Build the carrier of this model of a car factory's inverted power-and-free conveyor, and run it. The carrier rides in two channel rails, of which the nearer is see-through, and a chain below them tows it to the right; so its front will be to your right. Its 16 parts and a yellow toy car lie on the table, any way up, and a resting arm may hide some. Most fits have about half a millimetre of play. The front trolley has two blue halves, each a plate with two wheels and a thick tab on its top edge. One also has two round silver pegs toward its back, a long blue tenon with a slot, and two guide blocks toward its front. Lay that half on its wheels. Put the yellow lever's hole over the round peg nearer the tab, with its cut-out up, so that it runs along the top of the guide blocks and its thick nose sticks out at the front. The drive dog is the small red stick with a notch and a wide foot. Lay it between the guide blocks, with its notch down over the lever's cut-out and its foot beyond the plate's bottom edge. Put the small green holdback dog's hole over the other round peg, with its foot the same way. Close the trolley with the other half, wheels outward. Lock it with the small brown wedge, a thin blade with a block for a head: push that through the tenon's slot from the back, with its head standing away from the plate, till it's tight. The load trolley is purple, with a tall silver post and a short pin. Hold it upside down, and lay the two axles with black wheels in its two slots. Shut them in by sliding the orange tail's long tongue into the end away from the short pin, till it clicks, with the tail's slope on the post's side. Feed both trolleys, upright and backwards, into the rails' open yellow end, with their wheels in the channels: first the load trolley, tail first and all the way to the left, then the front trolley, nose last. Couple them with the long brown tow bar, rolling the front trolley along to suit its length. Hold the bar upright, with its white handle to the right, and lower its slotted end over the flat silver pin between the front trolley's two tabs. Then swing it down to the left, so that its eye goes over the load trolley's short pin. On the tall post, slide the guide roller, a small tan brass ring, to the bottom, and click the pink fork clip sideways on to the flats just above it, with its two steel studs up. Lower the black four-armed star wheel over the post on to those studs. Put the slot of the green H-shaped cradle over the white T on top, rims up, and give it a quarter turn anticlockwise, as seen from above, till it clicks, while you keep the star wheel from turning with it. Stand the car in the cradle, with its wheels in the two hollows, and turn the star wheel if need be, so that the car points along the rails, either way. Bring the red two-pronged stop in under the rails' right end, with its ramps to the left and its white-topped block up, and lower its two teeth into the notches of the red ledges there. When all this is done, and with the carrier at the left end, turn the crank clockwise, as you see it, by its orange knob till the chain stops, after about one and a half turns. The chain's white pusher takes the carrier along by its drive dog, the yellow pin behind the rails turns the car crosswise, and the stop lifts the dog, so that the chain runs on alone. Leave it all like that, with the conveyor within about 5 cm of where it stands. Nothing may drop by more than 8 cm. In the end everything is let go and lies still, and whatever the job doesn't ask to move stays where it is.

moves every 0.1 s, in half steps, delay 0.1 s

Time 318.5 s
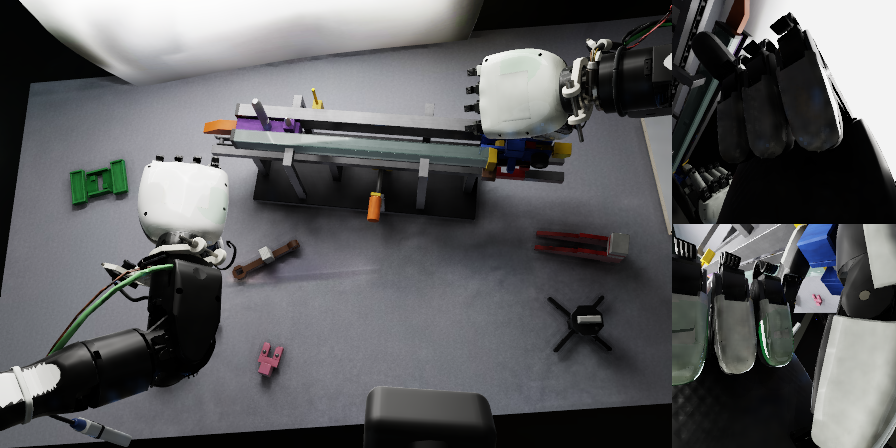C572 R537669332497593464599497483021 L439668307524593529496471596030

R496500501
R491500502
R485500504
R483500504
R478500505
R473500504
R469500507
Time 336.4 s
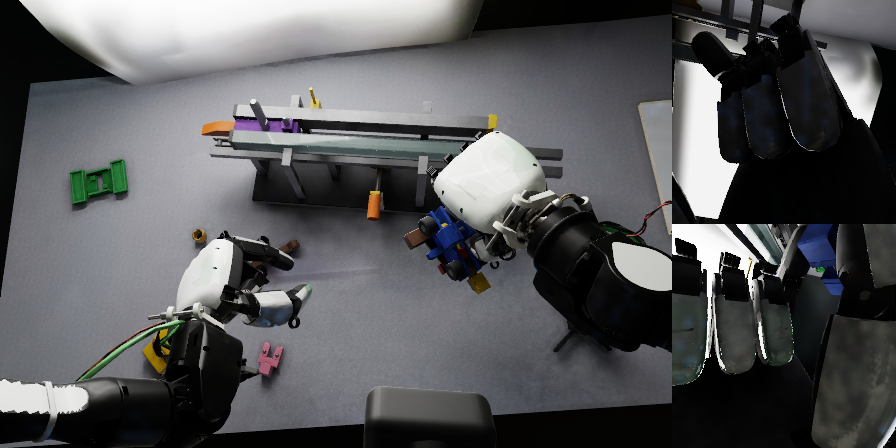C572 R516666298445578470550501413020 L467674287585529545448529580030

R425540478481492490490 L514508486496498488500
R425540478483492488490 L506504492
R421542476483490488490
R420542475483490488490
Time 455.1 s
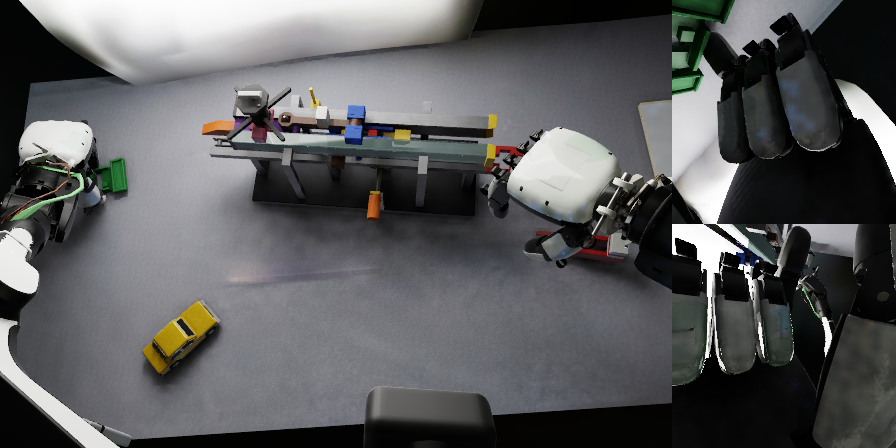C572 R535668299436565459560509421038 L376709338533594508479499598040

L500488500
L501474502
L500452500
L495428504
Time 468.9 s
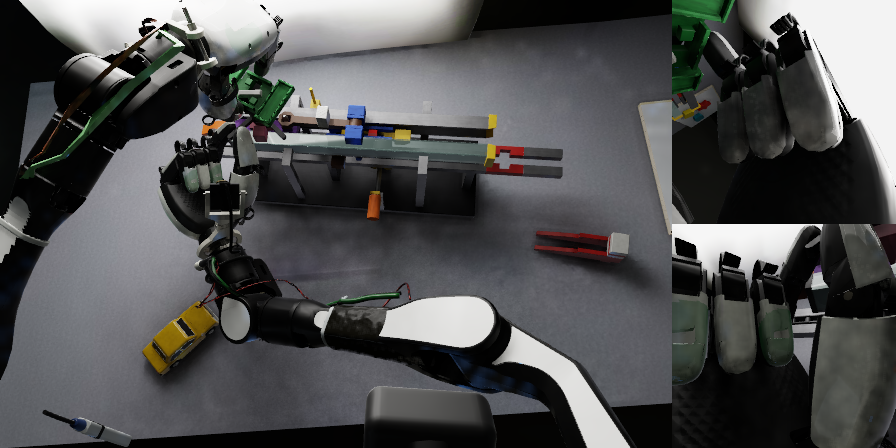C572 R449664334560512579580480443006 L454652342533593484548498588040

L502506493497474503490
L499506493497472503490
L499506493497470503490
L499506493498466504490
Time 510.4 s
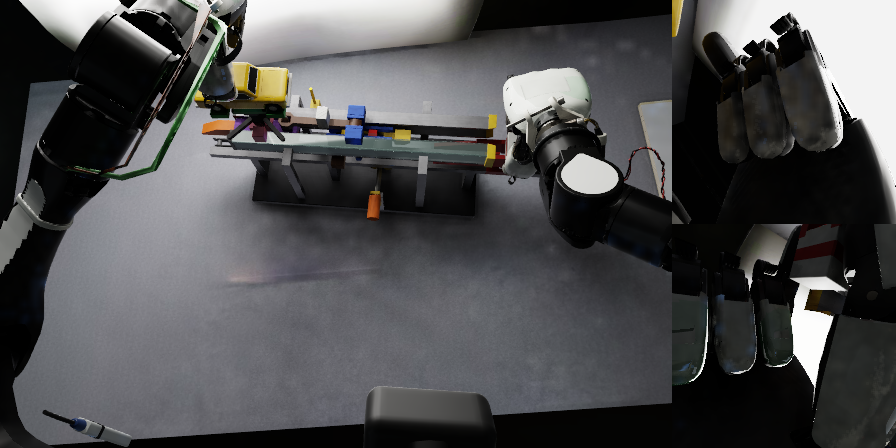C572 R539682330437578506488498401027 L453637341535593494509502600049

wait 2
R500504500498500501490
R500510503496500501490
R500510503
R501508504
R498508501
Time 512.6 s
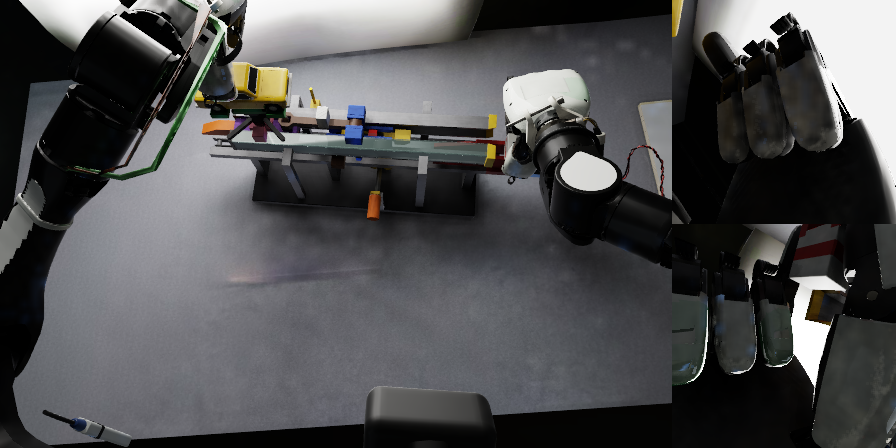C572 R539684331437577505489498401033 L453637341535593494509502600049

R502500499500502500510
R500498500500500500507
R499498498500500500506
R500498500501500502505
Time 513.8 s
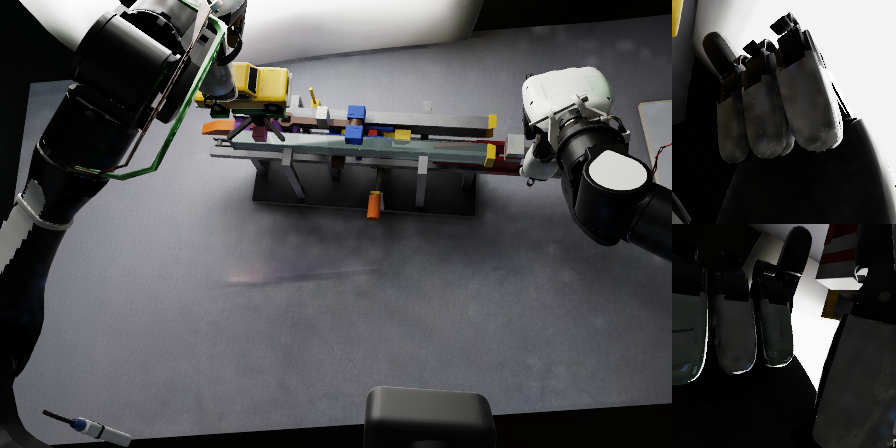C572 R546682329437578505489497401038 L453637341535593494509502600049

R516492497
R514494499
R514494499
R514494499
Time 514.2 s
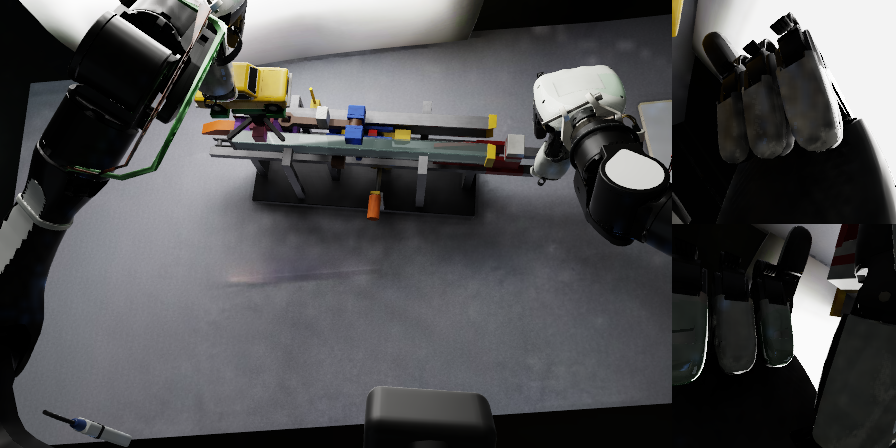C572 R548681329437578505489497401038 L453637341535593494509502600049

R510494500
R504496499
hold
hold
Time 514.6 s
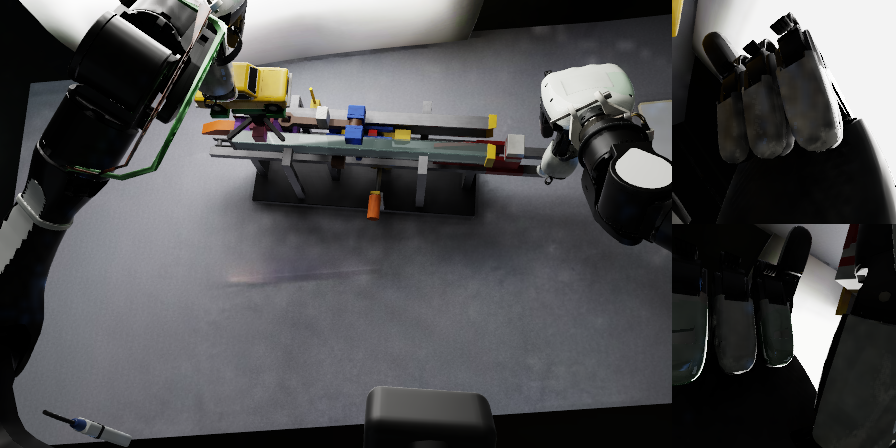C572 R550680329437578505488497401038 L453637341535593494509502600049

hold
R500480497507492496500 L500482484508506488500
R503462495514484491500 L499464470518514475500
R500456490516476485500 L502464458522518470500
R494458487518474480500 L504476451520520471500
R486464486518474480500 L517494445517526476500
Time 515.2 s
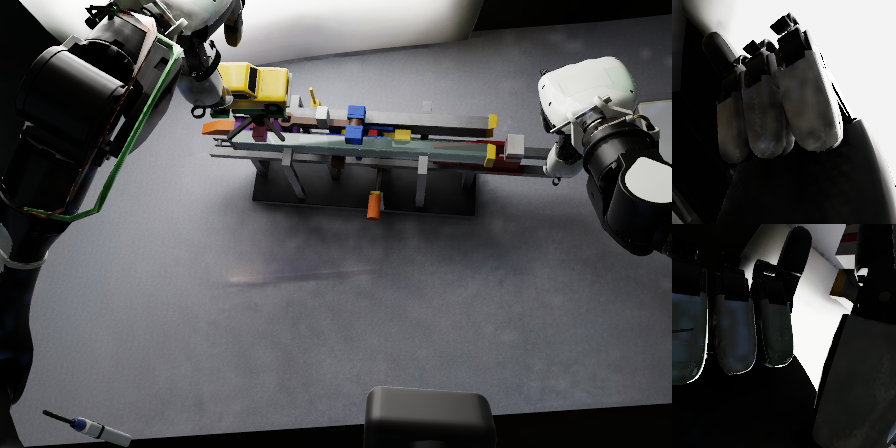C572 R549672328446584505506509401038 L455630334551586500523486596049

R482470484515472480500 L526506443515528477500
R482478484514472479500 L533516439512528480500
R480482485514474479500 L536522437512528480500
R486492489507482487500 L523516455507518487500
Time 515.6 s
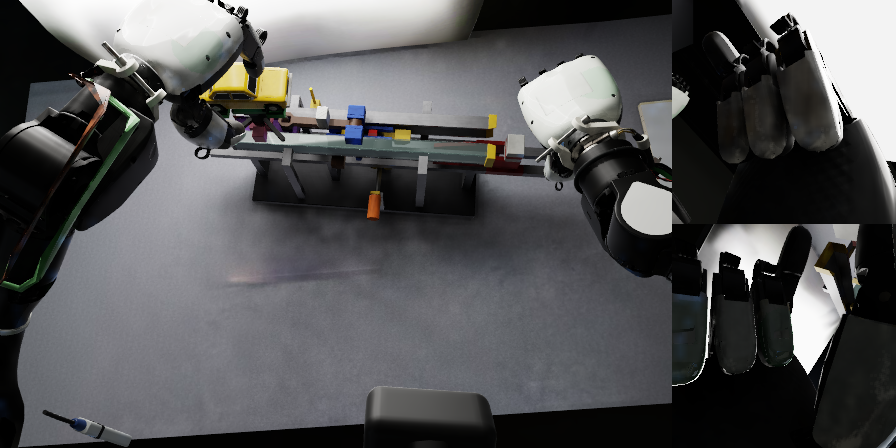C572 R546668326458590505524516404038 L462632324561579497539474589049

R483494488506484488492 L524518457506514488484
R484490490509482482492 L531524452507518487484
R484490490509482485495 L532526451503518487490
R476492489510478484500 L524528460500508487500
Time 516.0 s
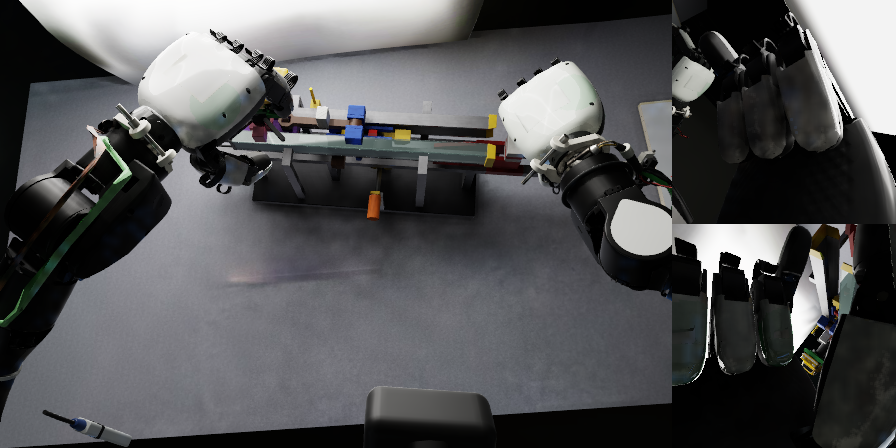C572 R543666324466594505536518409035 L468636315566574491547468582038

R470492488511474478500 L525532464501502486500
R465494485512472477500 L504548476497490490500
R460496483512472477500 L488552492492480491500
R460500483512472477500 L466556509494472502500
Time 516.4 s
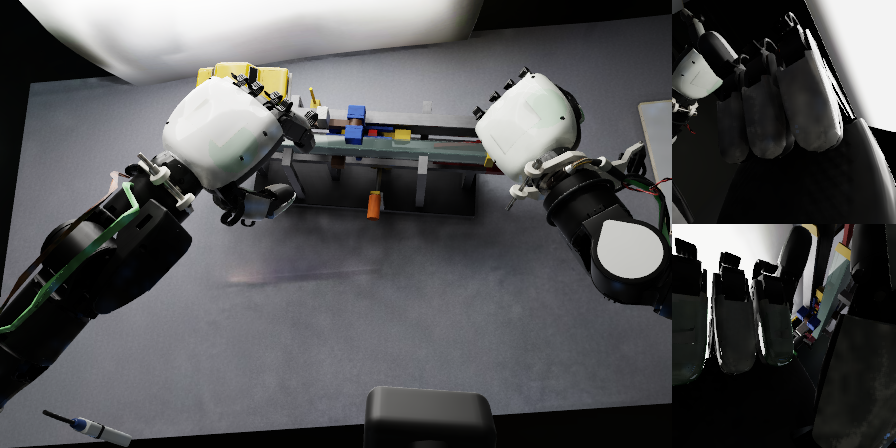C572 R539663323481598510554519418035 L470644311572569493541465584038

R458504483511474478500 L454556517492466506500
R469504487506480485500 L468538508490472500500
R469506487506482488500 L464538506492476506500
R466504489510478484500 L455542508493476511500
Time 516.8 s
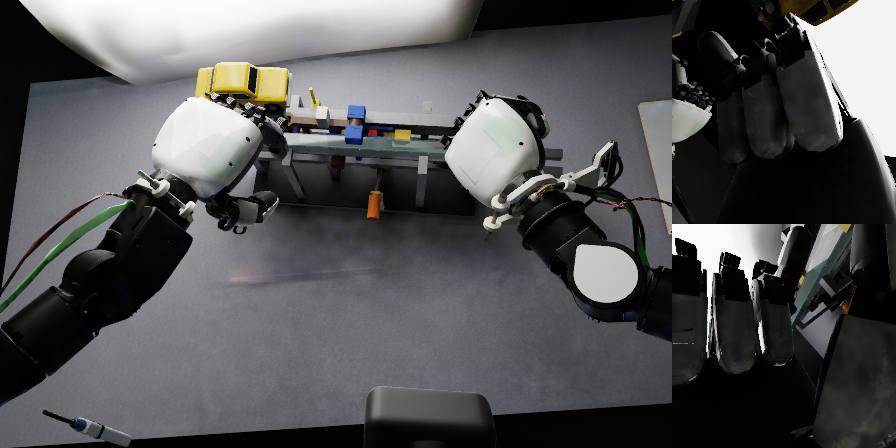C572 R533663321491598515568517429035 L462652314569572505525470592038

R471506490507482484500 L458540506492478509500
R463510486506480485500 L454536507493478511500
R459510487509478485500 L445538506496476514500
R460510486507480487500 L447536505494478512500
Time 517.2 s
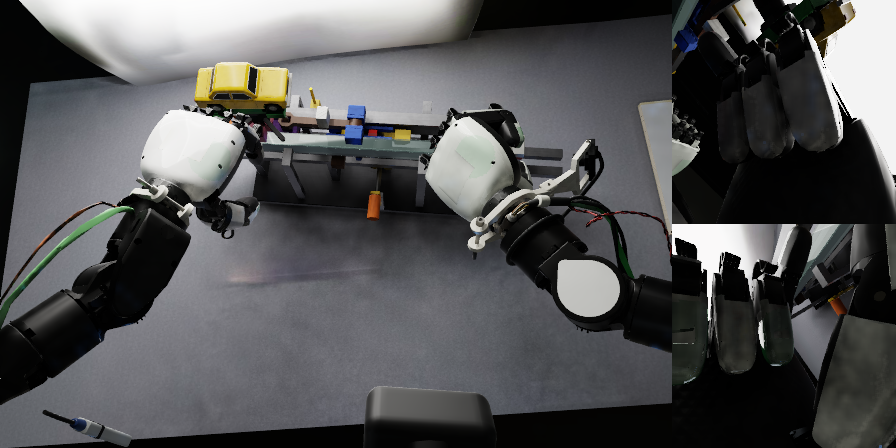C572 R527663320500598522578514439035 L452660315562578511513476596038

R457516486507480487500 L446536500493478516500
R453516489510480484500 L441538497492476519500
R458516490509482485500 L449534495493478513500
R449522488508480488500 L450532492494480515500
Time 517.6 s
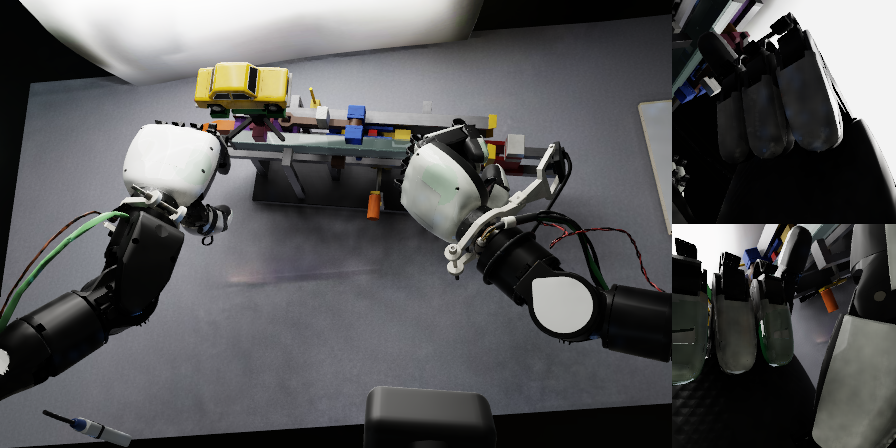C572 R519665318507596528587509451035 L442667314551584516500481598038

R440524487511478486500 L440534490492480519500
R445526486507480487500 L447530489493482516500
R436530482507480489500 L449526488493482516500
R431532484510478490500 L446526485491482518500
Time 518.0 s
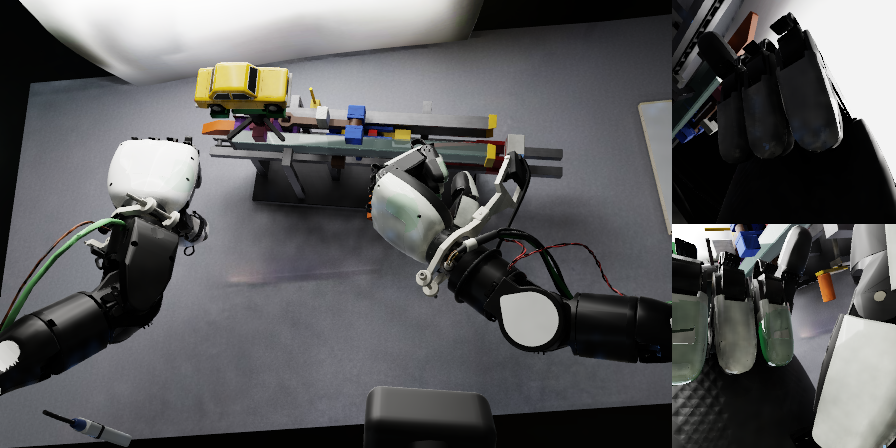C572 R510668317511592537593504463035 L431672312538591518490485598038

R428536484510480490500 L448526483491482518500
R450528486505486493500 L468516490496488511500
R459524487502490496500 L477514491496492508500
R465522492505492496500 L477514491495492509500
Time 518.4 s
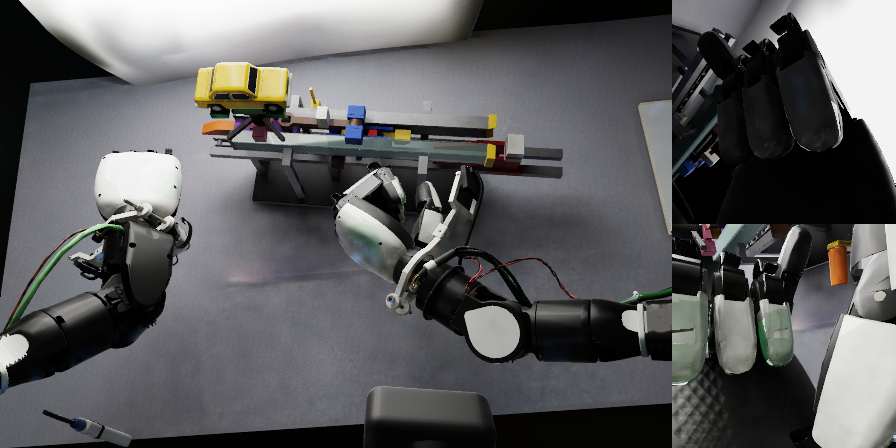C572 R500672314512589543596500473035 L424676310529594517482488598038

R468522495505494496500 L476514489495492509500
R468520492502494496500 L481510492497494505500
R472516494502496499500 L482510491497496505500
R478514495502496499500 L485508494497496505500
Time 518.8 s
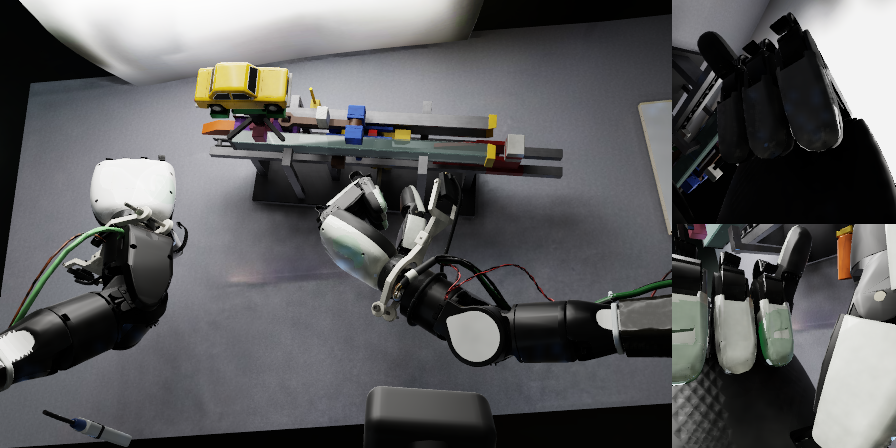C572 R495675314513588546597499476035 L420678308524596516478490597038

R483512495 L488506494498496504500
R486512496502496499500 L491506495498496504500
R487510497 L489506496498496504500
R487510497502498496500 L491506495498496504500
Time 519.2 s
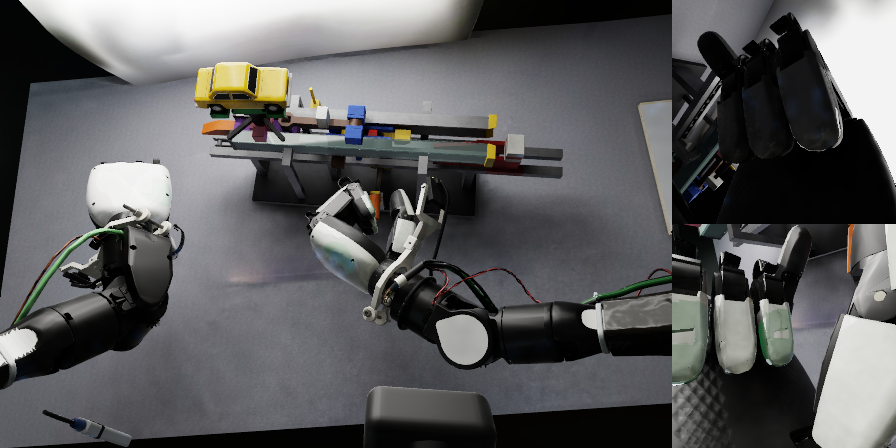C572 R492677313512587548598498478035 L418679308521597515476490597038

R489510499 L492504496
R490506498 L495504497
R497504500 L496502498
hold
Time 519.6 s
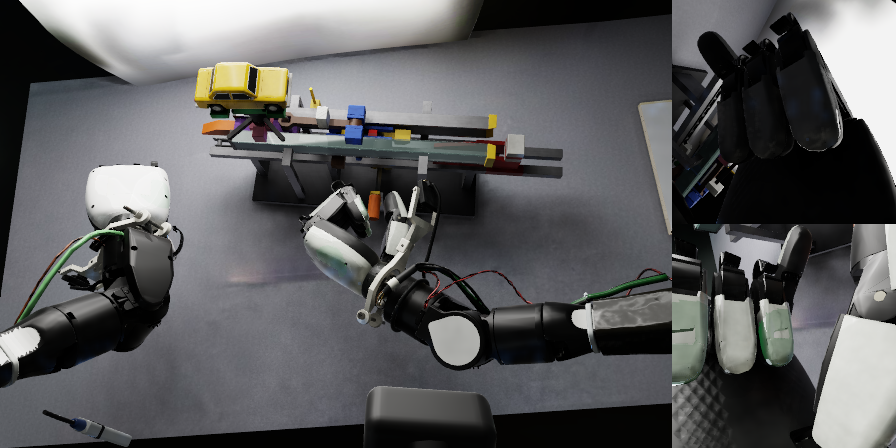C572 R491678313513587548598497479035 L417680307520597515475491596038

hold
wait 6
R500524500
R500548497
R502554496
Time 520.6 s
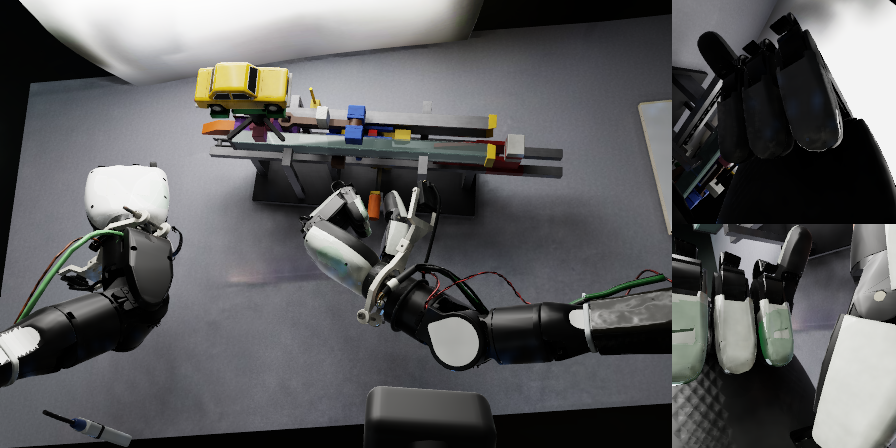C572 R491681314512586550598498479035 L417680307519597514475491596038

R502548496
R500530497
R499520498
R499510498498500501466
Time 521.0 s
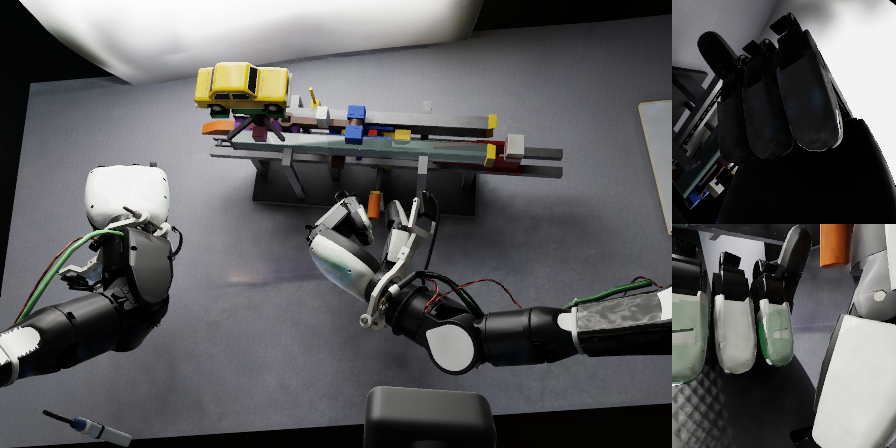C572 R491687313513586549598497479035 L417680307519597514475491596038

R500504500498500501466
R500500500501498502480
R498500501502498499487
R498500501502498499487
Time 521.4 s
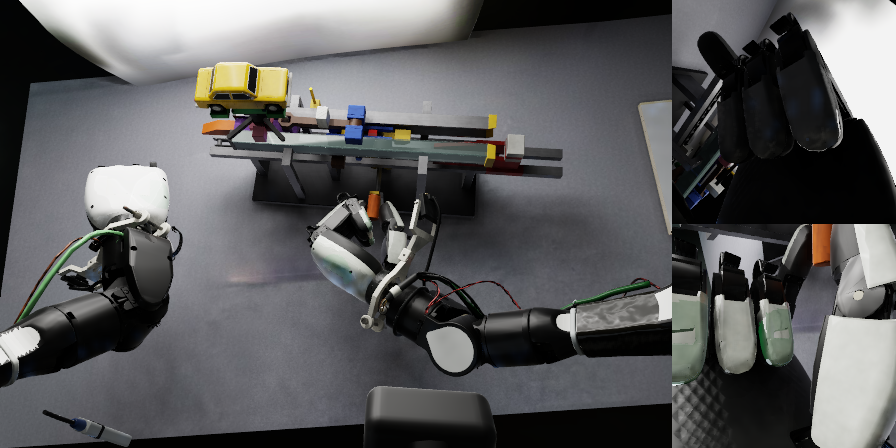C572 R491688313512587548598498479015 L417680307519597514475491596038

R498500501500500500487
R512500498
R523502497
R529506494
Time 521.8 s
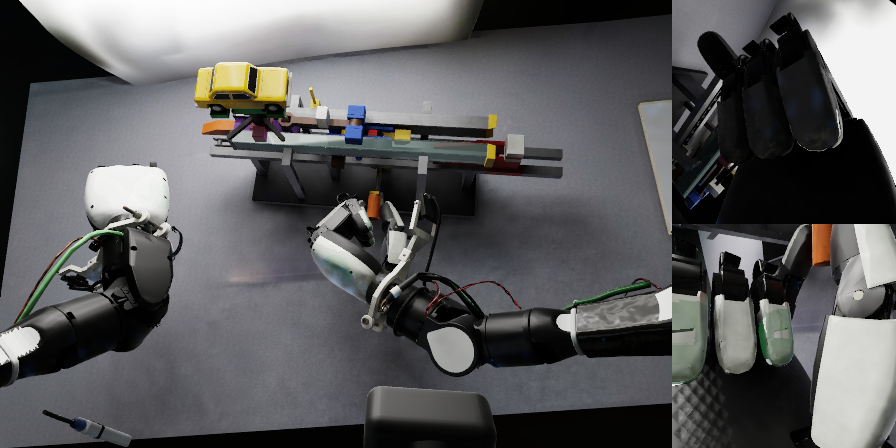C572 R492688313512587548598498479015 L417680307519597514475491596038

R533512496
R530516499
R527518501
R523518499
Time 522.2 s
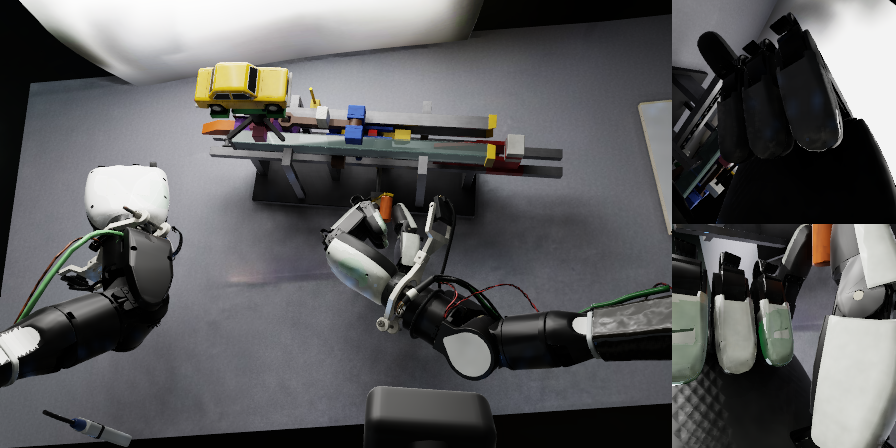C572 R496689312511586549598499480015 L417680307519597514475491596038

R518514500
R514516499
R510516500
R509518498
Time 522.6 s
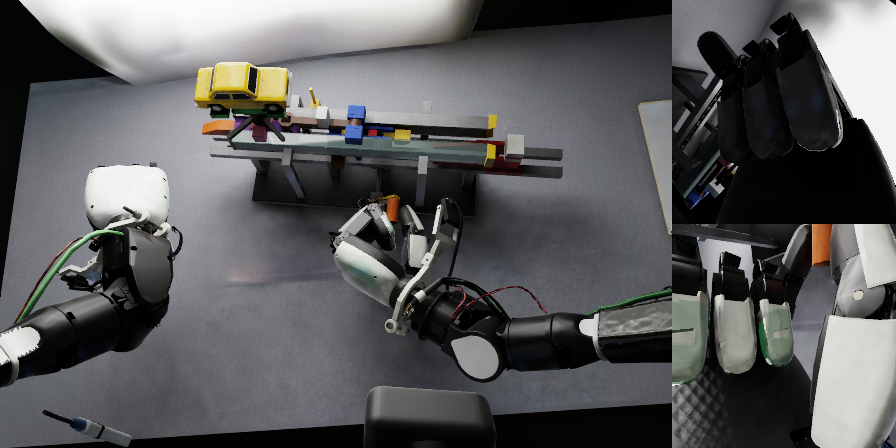C572 R498691312512586549598498480015 L417680307519597514475491596038

R510518500
R506514501
R503508500
R500504500
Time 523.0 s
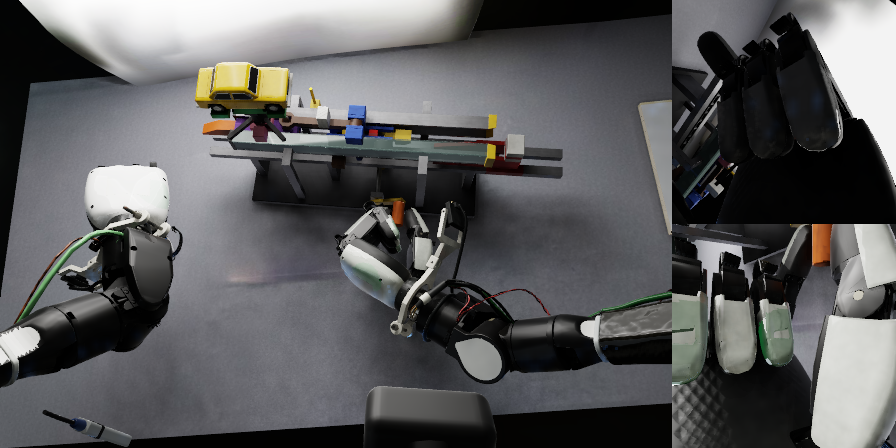C572 R500694312513586549598497480015 L417680307519597514475491596038

hold
hold
hold
R500508497
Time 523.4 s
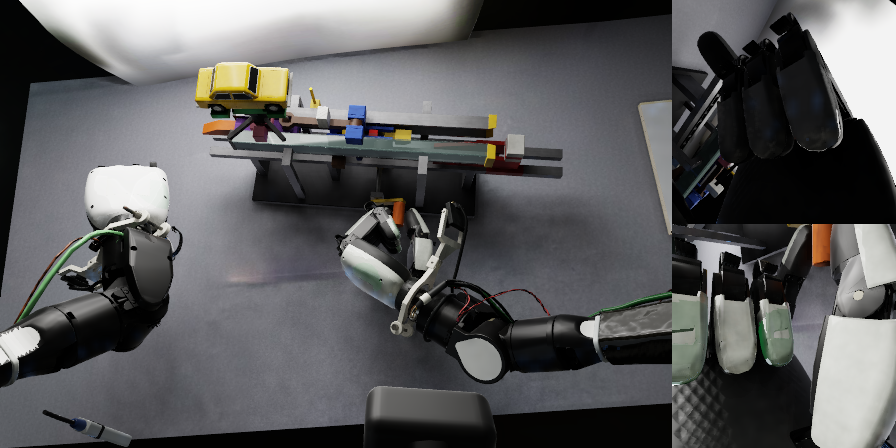C572 R500694312513586549598497479015 L417680307519597514475491596038

R502512499
R502514499
R502514499
R502514499
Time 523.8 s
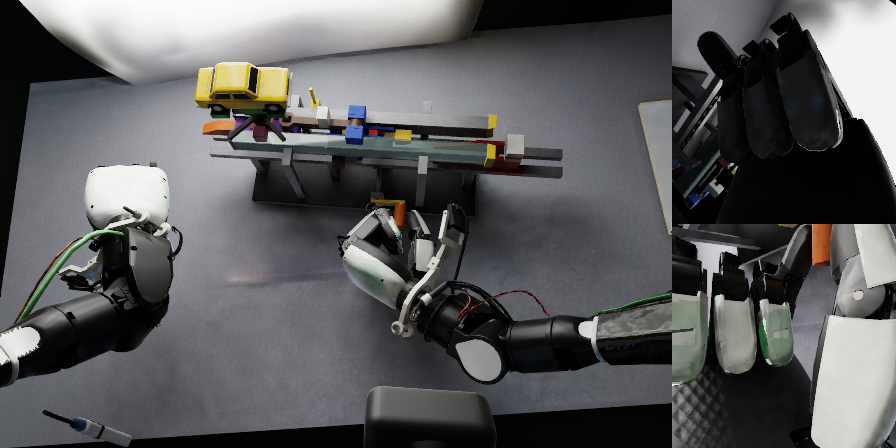C572 R500696312513587548598497479015 L417680307519597514475491596038

R500514497
R499514498
R497512500
R494512499
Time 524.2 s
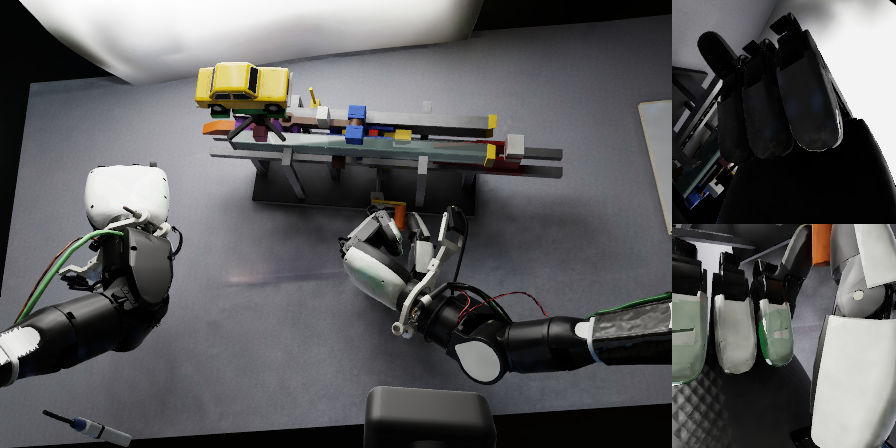C572 R500699312513587548598497479015 L417680307519597514475491596038

R494512499
R494514499
R494512499
R493510501
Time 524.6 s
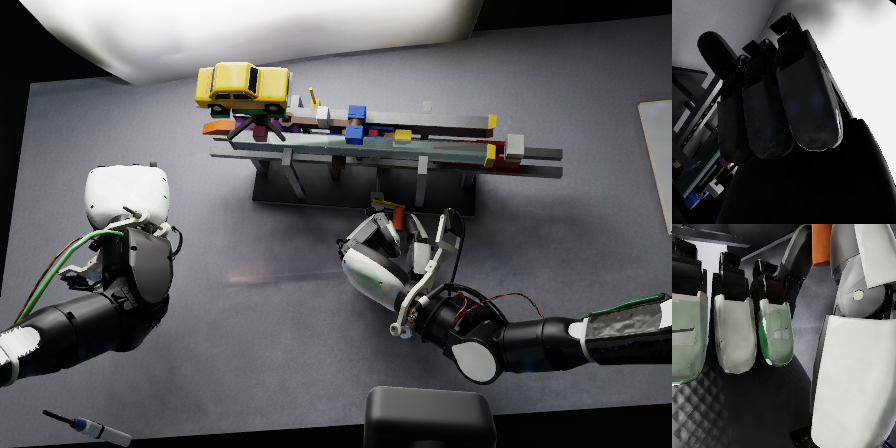C572 R499701312513587548598497479015 L417680307519597514475491596038

R490510500
R490510500
R490510500
R490508500
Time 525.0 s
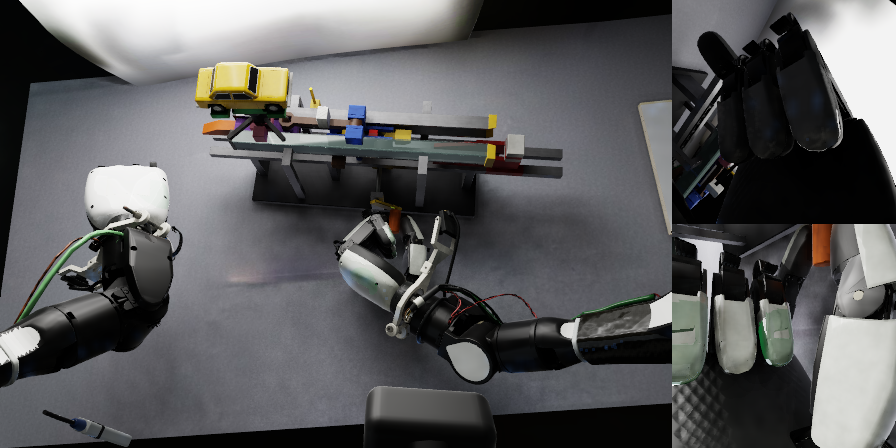C572 R498703312513587548598497479015 L417680307519597514475491596038

R490508500
R488506502
R486504501
R486502501
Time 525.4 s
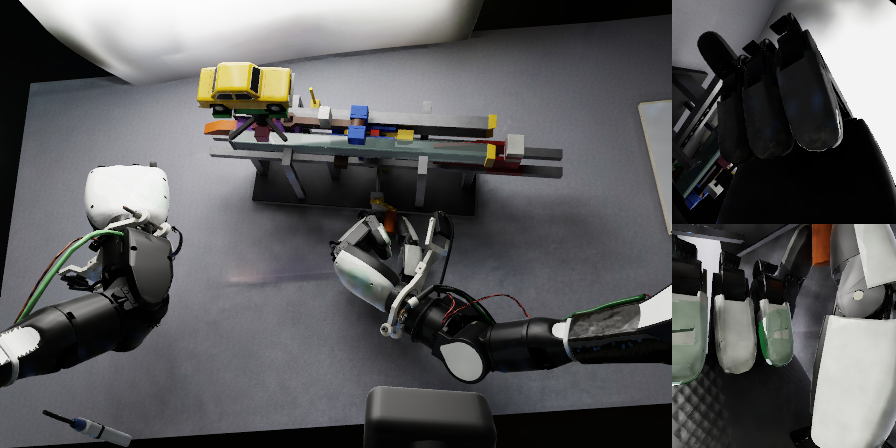C572 R496705312513587548598498479015 L417680307519597514475491596038

R486504501
R486504501
R484504503
R483502501
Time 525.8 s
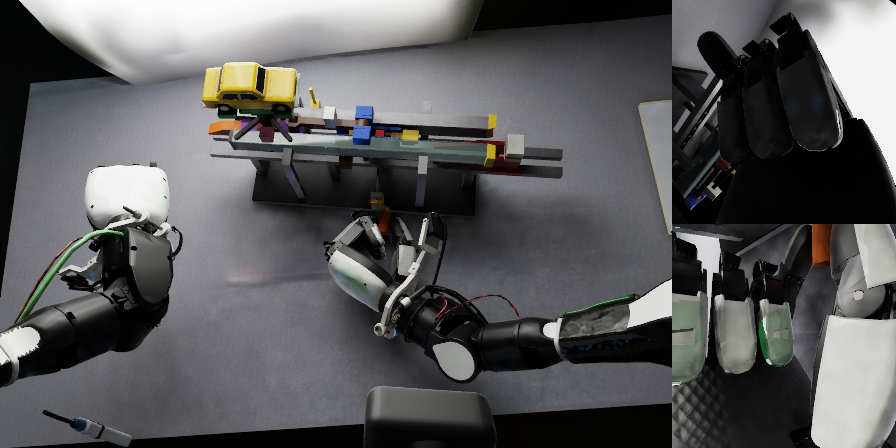C572 R494706313513587548598498479015 L417680307519597514475491596038

R486500501
R486500501
R483498501
R483498501
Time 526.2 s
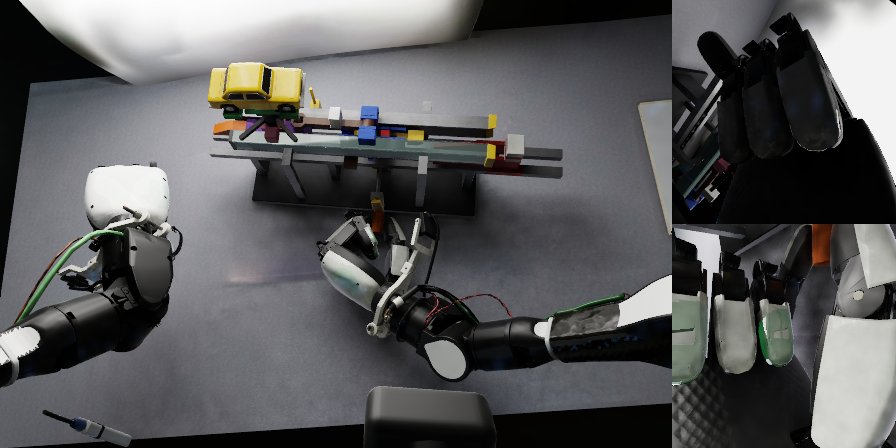C572 R491706313513587548598497479015 L417680307519597514475491596038

R483498501
R484496503
R486496501
R486494501
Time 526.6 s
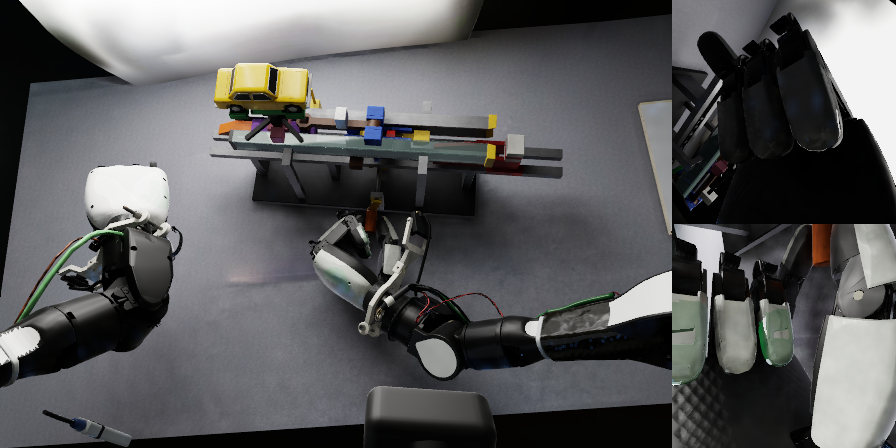C572 R489706313513587548598497479015 L417680307519597514475491596038

R484492500
R483492501
R484492503
R484490500
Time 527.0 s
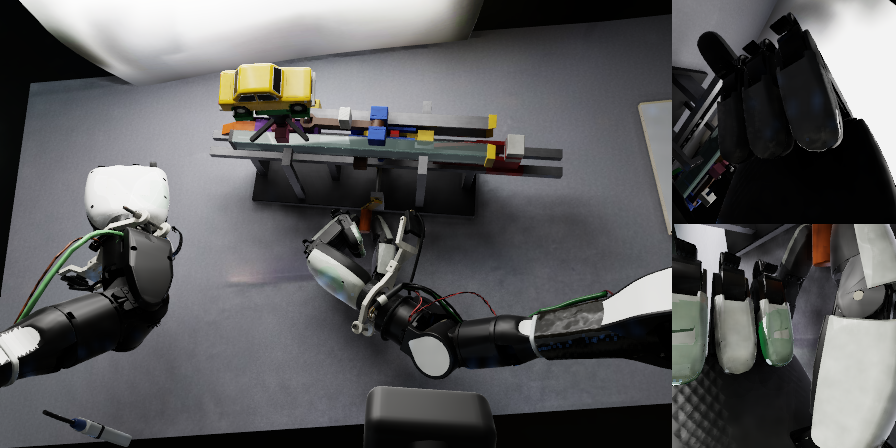C572 R487705314513587548598497478015 L417680307519597514475491596038

R486488499
R486488499
R483486498
R482484500501496502490
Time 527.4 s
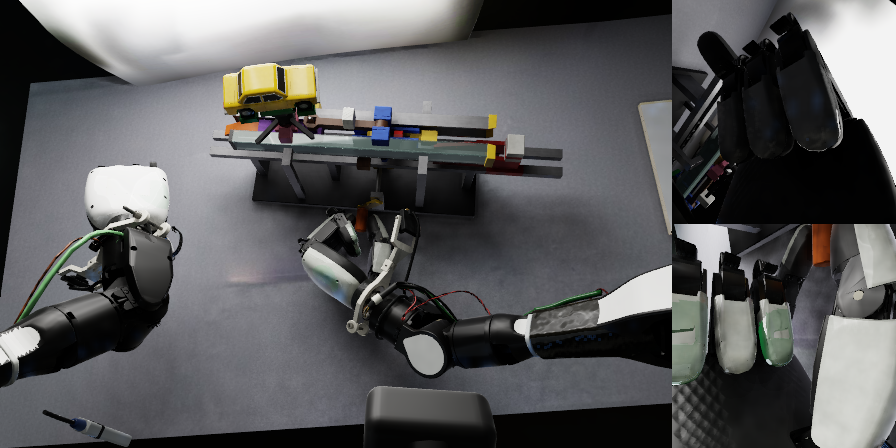C572 R485704314514587548597496478015 L417680307519597514475491596038

R482482500
R486484499
R487482500
R490480500
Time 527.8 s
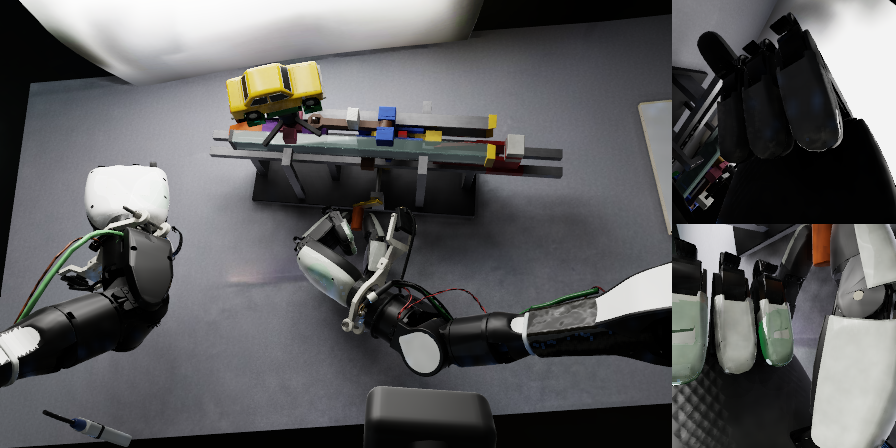C572 R484703314514587547598496478015 L417680307519597514475491596038

R490478500
R491476502
R493476501
R492478499
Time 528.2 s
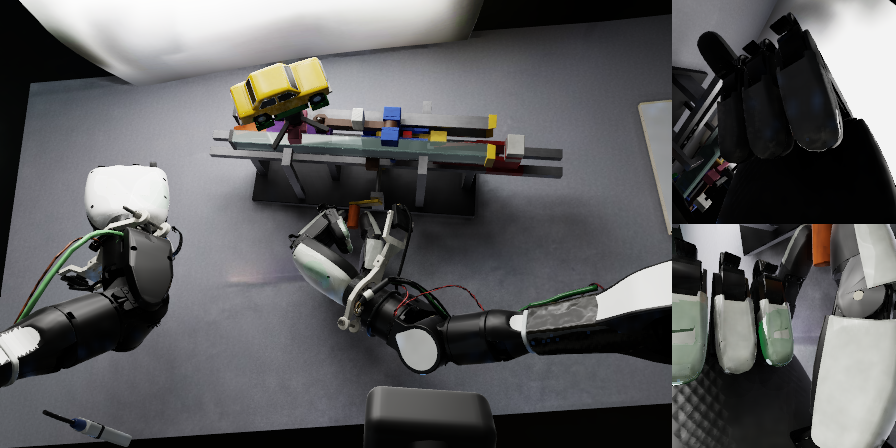C572 R483700314513587547598497479015 L417680307519597514475491596038

R496478498
R499478498
R499478498
R500478500
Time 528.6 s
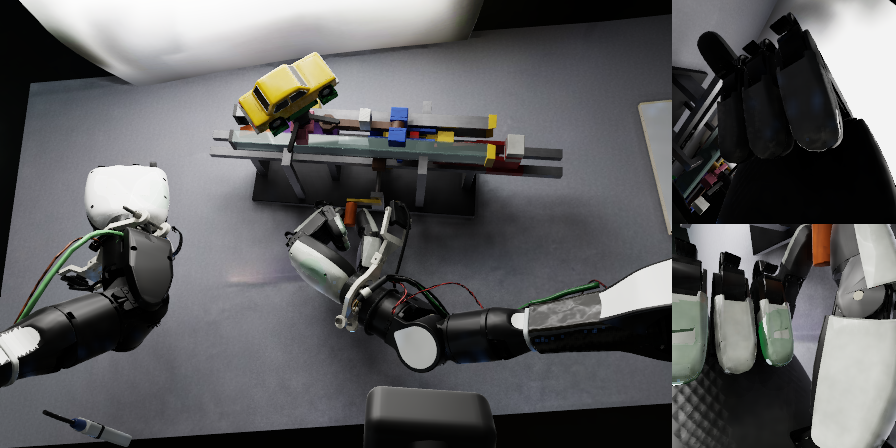C572 R482697314512588547598498479015 L417680307519597514475491596038

R502480499
R502482499
R504482499
R504482499
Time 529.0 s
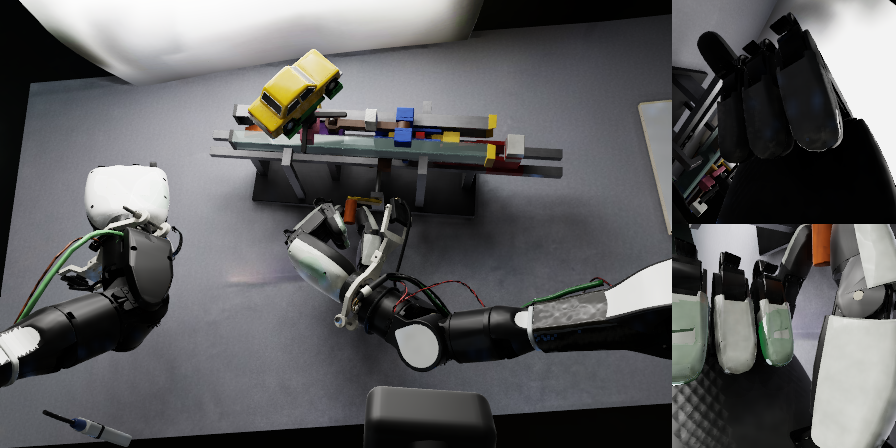C572 R483695314512588547598498479015 L417680307519597514475491596038

R506482498
R507480499
R507480499
R507482499
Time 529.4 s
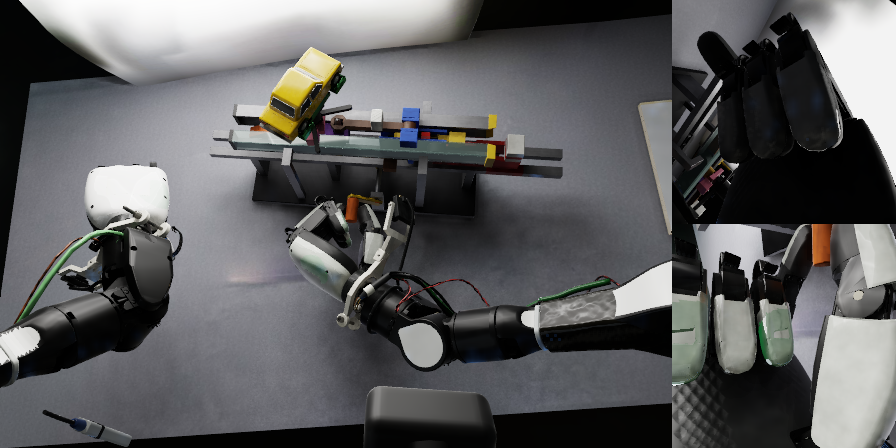C572 R484692314512587547598498479015 L417680307519597515475491596038

R509484498
R512486498
R512486498
R512486498
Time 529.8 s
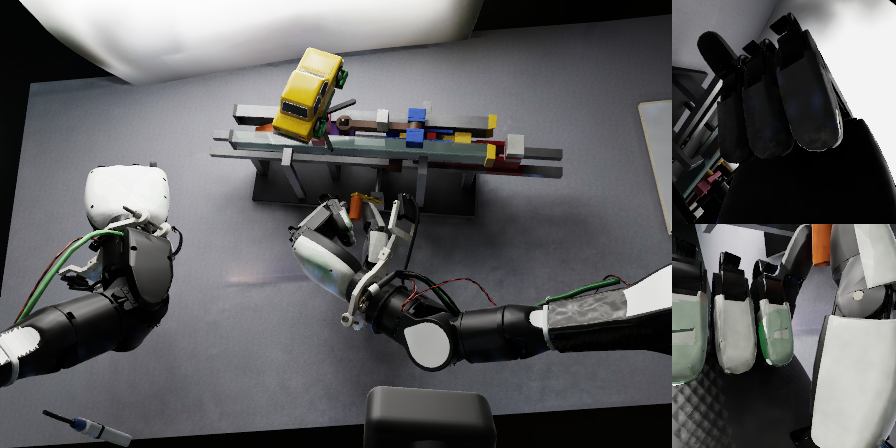C572 R485690314512587547598498479015 L417680307519597514475491596038

R512486498
R512488498
R513490497
R513492497
